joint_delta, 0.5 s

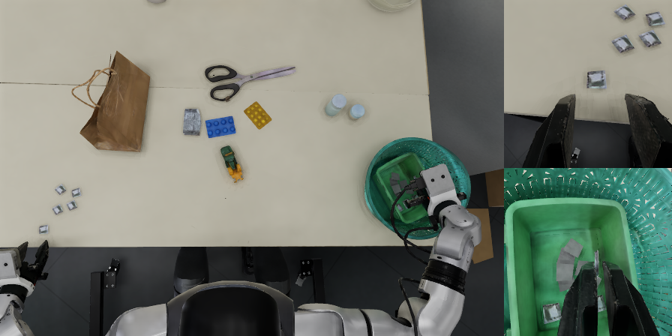R joints -1 -83 -9 23 37 28 48, 261 -423 99, 61 1 -79, 34 -91 24, 3. L joints 44 53 38 14 -49 10 -42, 120 434 39, 76 6 -65, 9 -100 1, 36. Camera 163 4 855, 17 -6 -98, 0 -100 6

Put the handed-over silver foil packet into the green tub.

R435520578499458527462497 L422509447563531481495500
